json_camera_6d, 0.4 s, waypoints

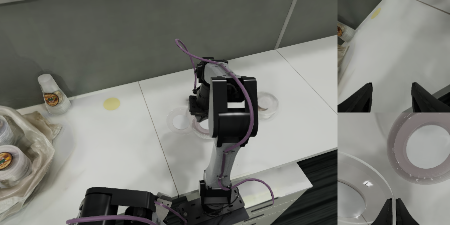R 111 24 941, -11 62 78, 99 8 7, 3. L -83 275 794, -27 -49 83, 78 39 49, 40. Camera 855, 0 -63 -78
{"right": {"position": [0.111, 0.024, 0.941], "rotation": [0.022, -0.782, 0.623, 0.994, 0.083, 0.070], "gripper": 0.003}, "left": {"position": [-0.083, 0.275, 0.794], "rotation": [0.560, -0.782, -0.274, 0.782, 0.390, 0.485], "gripper": 0.040}}

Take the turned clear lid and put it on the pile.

{"right": {"position": [0.195, 0.035, 0.972], "rotation": [0.064, -0.766, 0.639, 0.997, 0.081, -0.002], "gripper": 0.000}, "left": {"position": [-0.088, 0.318, 0.806], "rotation": [0.953, -0.295, -0.069, 0.253, 0.651, 0.716], "gripper": 0.040}}
